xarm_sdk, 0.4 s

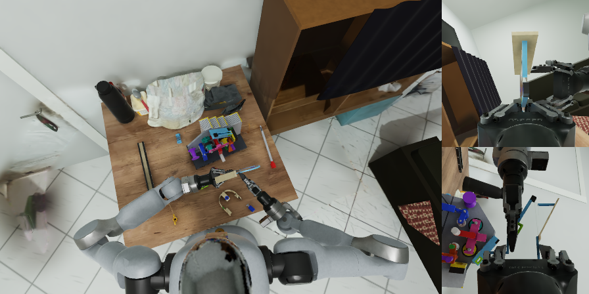R 333 -110 260, 72 65 26, -36 3 93, 60. L 347 -106 246, 16 -98 10, -92 -18 -35, 5. Camera 78 -21 1264, 36 -2 -93, -8 -100 -1
right.set_servo_cartesian([333.3, -110.0, 260.5, 74.7, 15.0, 128.0])
right.set_gripper_position(500)
left.set_servo_cartesian([347.1, -106.5, 246.1, -74.6, -68.4, 174.8])
left.set_gripper_position(42)

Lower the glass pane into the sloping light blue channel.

right.set_gripper_position(162)
left.set_servo_cartesian([347.1, -106.5, 246.2, -74.7, -68.5, 175.0])
left.set_gripper_position(175)
